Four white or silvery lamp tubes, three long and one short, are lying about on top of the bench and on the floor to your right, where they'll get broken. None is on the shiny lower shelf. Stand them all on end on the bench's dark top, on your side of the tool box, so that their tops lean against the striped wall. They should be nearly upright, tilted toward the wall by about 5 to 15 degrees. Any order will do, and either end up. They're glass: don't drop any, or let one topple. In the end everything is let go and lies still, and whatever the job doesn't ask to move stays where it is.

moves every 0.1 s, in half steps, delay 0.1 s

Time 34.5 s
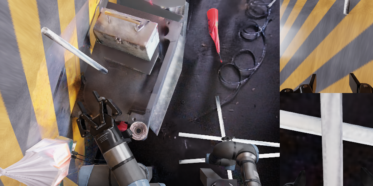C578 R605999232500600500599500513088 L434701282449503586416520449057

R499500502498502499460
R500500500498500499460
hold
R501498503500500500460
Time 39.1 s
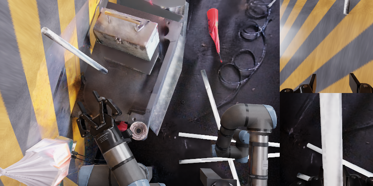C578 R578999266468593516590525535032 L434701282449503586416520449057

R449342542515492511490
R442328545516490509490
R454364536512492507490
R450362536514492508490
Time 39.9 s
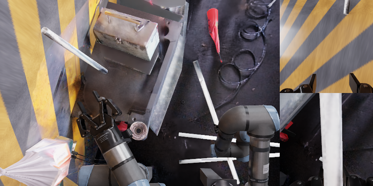C578 R567972275461589523586527544032 L434701282449503586416520449057

R444364530513490505490
R439362530513490505490
R430348534515488506490
R421336538516486504490
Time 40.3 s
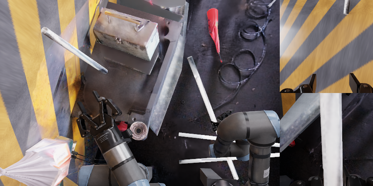C578 R560955279457586526583526549032 L434701282449503586416520449057

R438372529511490504490
R431370528511490504490
R427366528511490504490
R418354532514488503490
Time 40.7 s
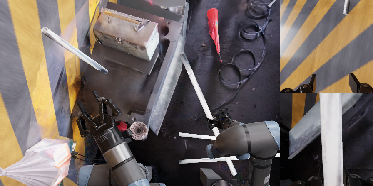C578 R550936283454584529580525555032 L434701282449503586416520449057

R411342532514488503490
R429376524512490502490
R424372524512490502490
R420370524512490502490
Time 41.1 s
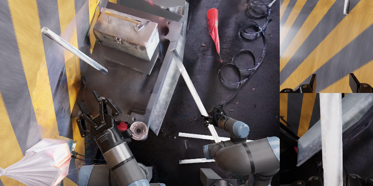C578 R541919287451581532577522560032 L434701282449503586416520449057

R412356526512490502490
R403344530512490502490
R423376523511492501490
R421374522511492501490
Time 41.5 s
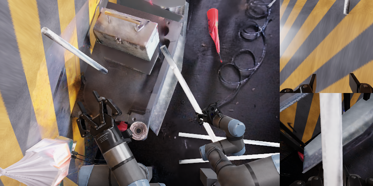C578 R530902290449579534574520564032 L434701282449503586416520449057

R417370522511492501490
R408356524512492502490
R398344525512490502490
R420376519511492501490
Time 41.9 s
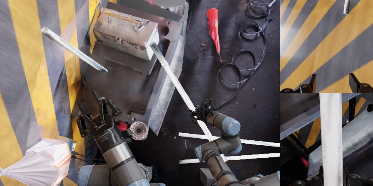C578 R520887293448577535572518568032 L434701282449503586416520449057

R417374520511492501490
R416370519511492501490
R406356520511492501490
R398344523512492500490
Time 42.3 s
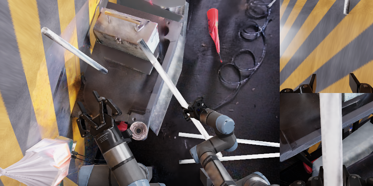C578 R510872295446576537569515571032 L434701282449503586416520449057

R419376517509494500490
R417374517509494500490
R414370518509494500490
R404358519512494500490
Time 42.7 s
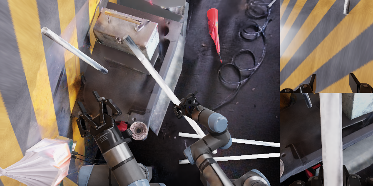C578 R500858297445574538567513573032 L434701282449503586416520449057

R396346522512494500490
R418378516509494500490
R415374516509494500490
R412370517509494500490
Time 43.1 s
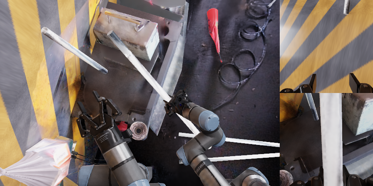C578 R488840300444573540565509575032 L434701282449503586416520449057

R402358518512494500490
R392346520512494500490
R416380515509496500490
R418386516509496500490
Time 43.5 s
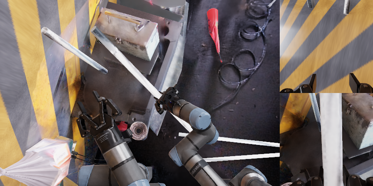C578 R478826302443571541563506577032 L434701282449503586416520449057

R419388517509496500490
R421394518509496500490
R424398517509496500490
R437416515507496499490
